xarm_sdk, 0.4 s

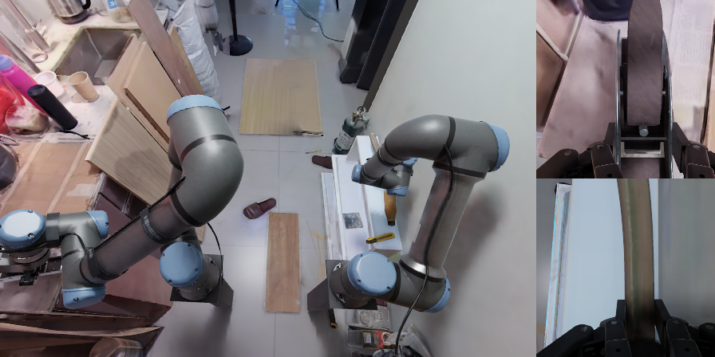R 564 -546 -263, 37 -15 -92, 4 -98 17, 27. L -20 693 52, -11 50 -86, 98 22 0, 46. Camera -148 29 839, 50 1 -87, 4 -100 1
right.set_servo_cartesian([564.1, -545.6, -263.3, 169.2, -21.2, 6.2])
right.set_gripper_position(261)
left.set_servo_cartesian([-20.4, 692.9, 51.9, -179.9, -31.0, 102.4])
left.set_gripper_position(450)

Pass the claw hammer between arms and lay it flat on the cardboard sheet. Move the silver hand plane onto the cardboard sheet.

right.set_servo_cartesian([564.4, -545.6, -263.1, 169.2, -21.2, 6.2])
right.set_gripper_position(0)
left.set_servo_cartesian([99.9, 731.9, 50.8, -179.8, -30.9, 83.8])
left.set_gripper_position(65)
